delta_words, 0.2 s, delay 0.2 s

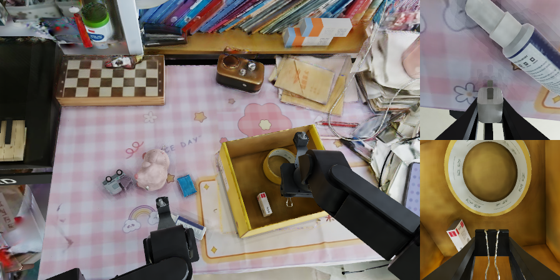R 251 709 211, -5 100 1, 100 5 1, 38. L -24 746 68, 0 100 0, 97 0 24, 25. Camera 772, 7 90 42, 100 -8 0

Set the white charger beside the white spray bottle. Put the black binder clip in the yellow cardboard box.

R right 3 down 40 away 3 tipright 3 close 38 L right 5 down 3 near 3 tipright 1 close 25
